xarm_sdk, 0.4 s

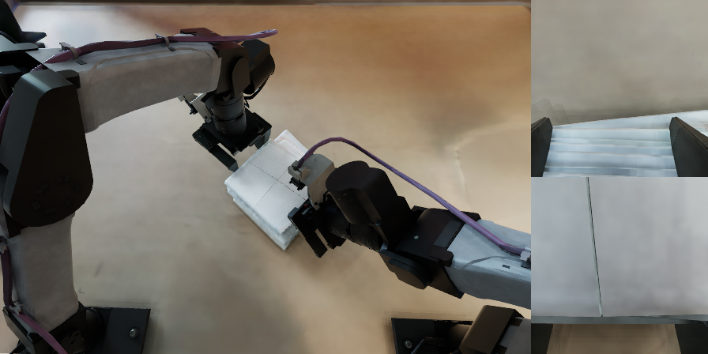R 203 -84 19, 44 49 -75, 73 -68 -1, 70. L 328 54 25, 0 3 -100, 75 -66 -2, 70. Camera 47 -7 547, 42 4 -91, 3 -100 -3
right.set_servo_cartesian([203.4, -83.6, 19.3, -179.2, -41.4, 46.8])
right.set_gripper_position(688)
left.set_servo_cartesian([328.3, 54.5, 24.9, -178.9, -1.5, 48.8])
left.set_gripper_position(684)

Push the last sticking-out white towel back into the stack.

right.set_servo_cartesian([203.2, -83.3, 19.3, -179.1, -41.4, 46.8])
right.set_gripper_position(690)
left.set_servo_cartesian([322.7, 48.7, 25.6, -178.9, 0.1, 47.8])
left.set_gripper_position(688)
